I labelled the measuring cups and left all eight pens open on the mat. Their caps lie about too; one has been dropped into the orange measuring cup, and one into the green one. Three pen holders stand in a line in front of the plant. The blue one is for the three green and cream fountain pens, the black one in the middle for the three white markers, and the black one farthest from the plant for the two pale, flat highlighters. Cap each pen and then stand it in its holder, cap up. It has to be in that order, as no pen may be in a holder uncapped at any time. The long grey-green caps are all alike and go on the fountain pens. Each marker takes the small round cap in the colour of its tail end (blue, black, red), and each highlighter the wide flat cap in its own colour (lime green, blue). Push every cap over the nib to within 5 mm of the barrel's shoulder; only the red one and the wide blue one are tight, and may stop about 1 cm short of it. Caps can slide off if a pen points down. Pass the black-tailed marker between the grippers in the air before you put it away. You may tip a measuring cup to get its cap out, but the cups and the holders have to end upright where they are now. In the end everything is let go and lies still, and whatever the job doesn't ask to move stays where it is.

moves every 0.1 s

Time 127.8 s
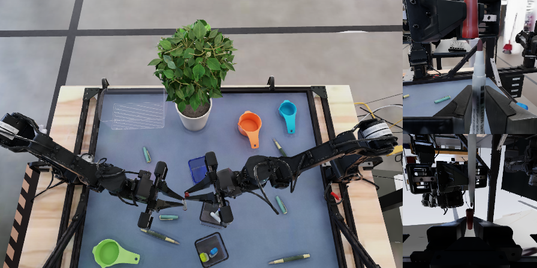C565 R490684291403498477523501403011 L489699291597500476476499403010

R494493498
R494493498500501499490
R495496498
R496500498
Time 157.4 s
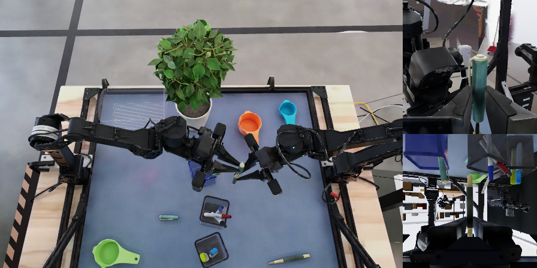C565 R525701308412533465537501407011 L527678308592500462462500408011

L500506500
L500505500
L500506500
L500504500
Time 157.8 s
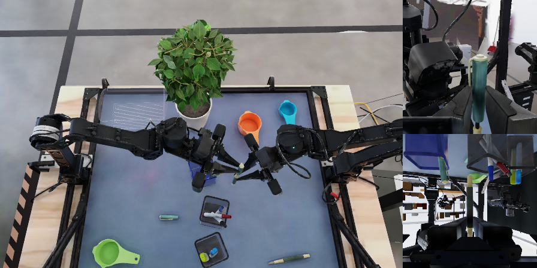C565 R525701308412533465537501407011 L527680308592500462462500408011

L500504500
L500505500
L500505500
L500505500
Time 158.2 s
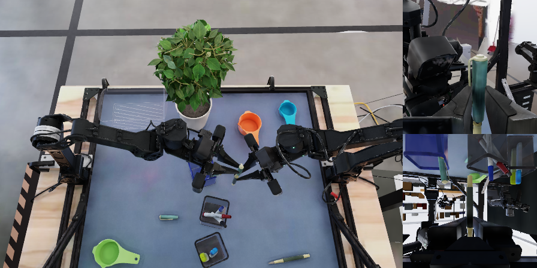C565 R525701308412533465537501407011 L527682308592500462462500408011

L500505500
L500507500
L500506500
L500506501
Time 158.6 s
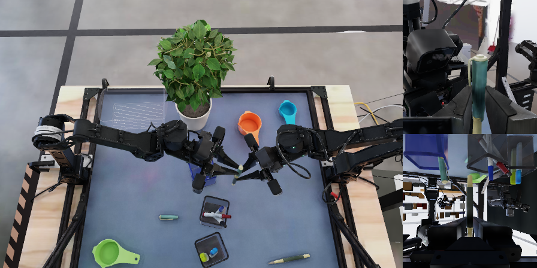C565 R525701308412533465537501407011 L527683308592500462462500408011

L500505501
L500504500
L500506500
L500506500
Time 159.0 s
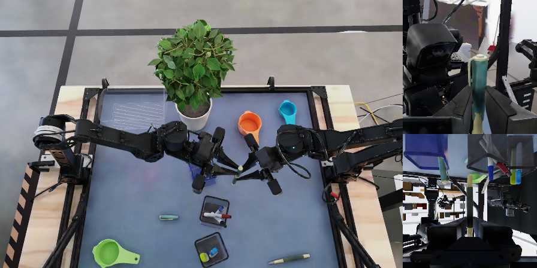C565 R525701308412533465537501407011 L526685308592500462462500408011

L500505500
L500506500
L500506500
L500506500
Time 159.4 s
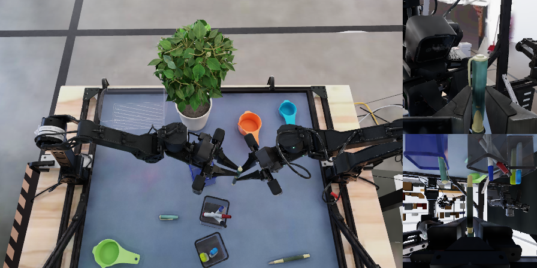C565 R525701308412533465537501407011 L526687308592500462462500408011

L500506500
L500504500
L500505500
L500505500
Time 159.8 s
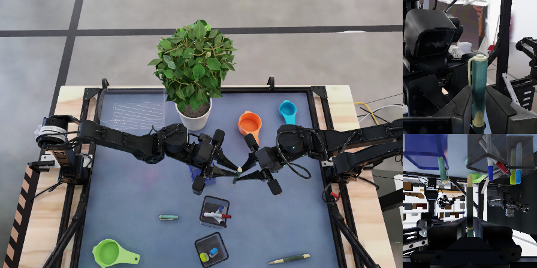C565 R525701308412533465537501407011 L526689308592500462462500408011

L500506500
L500506500
L500508500
L500508500
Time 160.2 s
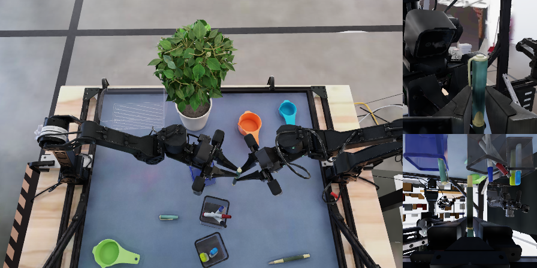C565 R525702308412534465537501407011 L526689308592498462462501408011

L500508500
L501509500
L501509501
L500510501501500502490
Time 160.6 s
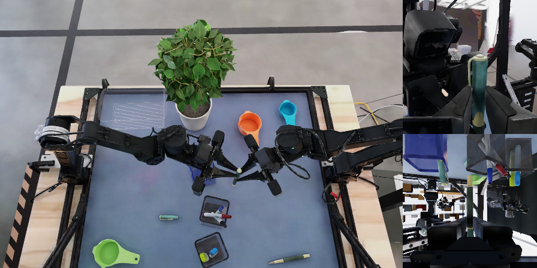C565 R526702308413534465537501407011 L526690308592497461461501408011

L500510500
L500510501
L500509500
L500509500
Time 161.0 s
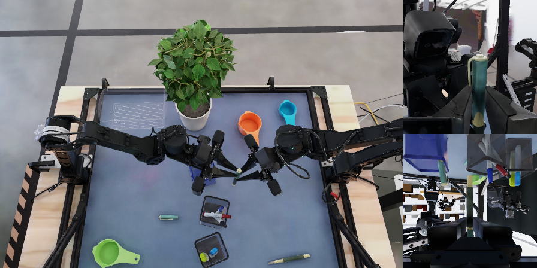C565 R526702308413534465537501407011 L526690308592497461461502408011

L500508500
L500508500
L500508500
L500508500
L500508500
L500508500
L500508500
L500507500
L500505500
L500501500
L500498500
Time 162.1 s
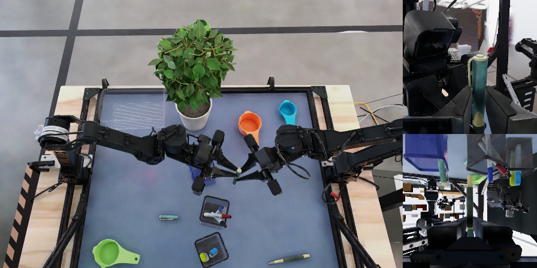C565 R525702308412534465537501407011 L526689308592497461461502408011

L499497501500499502524
L498495501500499501524
R497500503499504497490 L490500502499500503520
R495501506498509494490 L482497504499500503500
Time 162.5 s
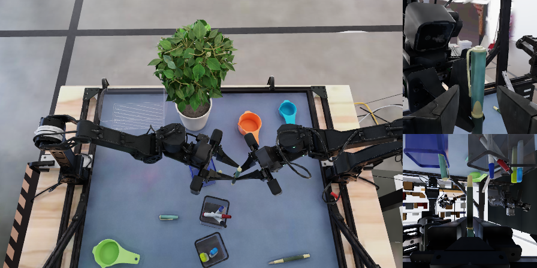C565 R524700309411533468534500406011 L524689309593501462462500407033

R488497514496518491490 L468500503498500510500
R482495521494526489490 L458503501497500517500
R476494529493535488490 L449509495496499526500
R473494533494541488490 L446516491495498534500
